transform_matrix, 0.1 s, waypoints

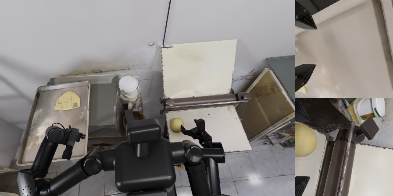R 274 -321 175, 80 24 -56, 28 -96 -1, 103. L 252 461 197, 42 29 -86, 19 90 39, 72. Camera -176 -20 1286, 53 -3 -85, -9 -100 -2
right matrix: 0.536 0.282 0.796 0.274 0.153 -0.959 0.237 -0.321 0.830 -0.005 -0.558 0.175; gripper: 0.103
left matrix: -0.890 0.186 0.415 0.252 0.322 0.903 0.285 0.461 -0.322 0.388 -0.864 0.197; gripper: 0.072

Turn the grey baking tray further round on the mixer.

left matrix: -0.824 0.293 0.485 0.216 0.446 0.863 0.237 0.498 -0.349 0.412 -0.842 0.203
